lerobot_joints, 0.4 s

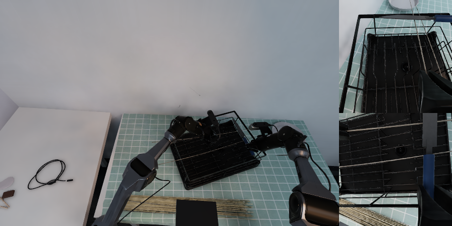R joints -10 96 -77 22 65 -32, 370 -305 181, 27 28 -92, 25 -94 -21, 15. L joints -35 134 -134 -33 56 47, 429 -140 184, 19 -71 -67, -96 -28 2, 3. Camera -50 53 925, 63 4 -77, 6 -100 0
{"right_j1.pos": -9.7, "right_j2.pos": 96.0, "right_j3.pos": -77.1, "right_j4.pos": 22.1, "right_j5.pos": 65.1, "right_j6.pos": -32.5, "right_grip.pos": 15, "left_j1.pos": -34.7, "left_j2.pos": 134.1, "left_j3.pos": -133.8, "left_j4.pos": -33.0, "left_j5.pos": 56.0, "left_j6.pos": 46.7, "left_grip.pos": 3}

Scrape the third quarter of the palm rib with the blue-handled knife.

{"right_j1.pos": -17.2, "right_j2.pos": 102.3, "right_j3.pos": -82.6, "right_j4.pos": 23.7, "right_j5.pos": 68.4, "right_j6.pos": -40.3, "right_grip.pos": 0, "left_j1.pos": -34.7, "left_j2.pos": 134.2, "left_j3.pos": -134.0, "left_j4.pos": -32.7, "left_j5.pos": 56.3, "left_j6.pos": 46.6, "left_grip.pos": 0}
